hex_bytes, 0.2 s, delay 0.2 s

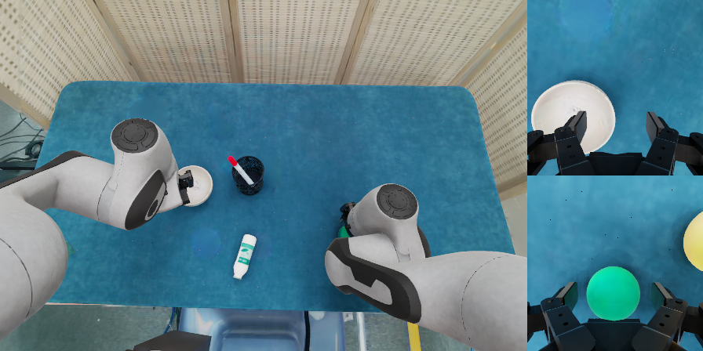R 227 844 146, 0 100 -1, 24 -1 -97, 76. L -248 752 236, -13 99 1, -92 -12 -37, 62. Camera 876, -1 93 36, 100 1 0

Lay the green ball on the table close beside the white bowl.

8008007FC7FE7F77FAA187C58F381580B82D6D644A
